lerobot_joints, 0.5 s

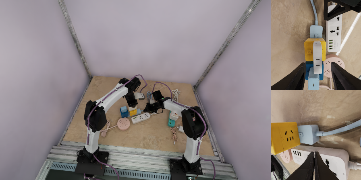R joints 26 117 78 -30 -32 23, 360 -25 60, 4 61 -79, 18 -78 -60, 0. L joints -31 115 110 -77 7 34, 349 77 169, 6 -17 -98, -91 -41 1, 41. Camera -90 42 871, 64 3 -77, 9 -100 3
{"right_j1.pos": 26.5, "right_j2.pos": 116.5, "right_j3.pos": 78.4, "right_j4.pos": -30.5, "right_j5.pos": -32.0, "right_j6.pos": 22.9, "right_grip.pos": 0, "left_j1.pos": -30.9, "left_j2.pos": 115.4, "left_j3.pos": 110.3, "left_j4.pos": -77.0, "left_j5.pos": 6.8, "left_j6.pos": 34.5, "left_grip.pos": 47}

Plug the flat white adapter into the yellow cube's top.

{"right_j1.pos": 25.7, "right_j2.pos": 112.7, "right_j3.pos": 79.5, "right_j4.pos": -30.3, "right_j5.pos": -32.7, "right_j6.pos": 22.7, "right_grip.pos": 0, "left_j1.pos": -30.1, "left_j2.pos": 114.3, "left_j3.pos": 113.8, "left_j4.pos": -81.6, "left_j5.pos": 6.9, "left_j6.pos": 35.3, "left_grip.pos": 48}
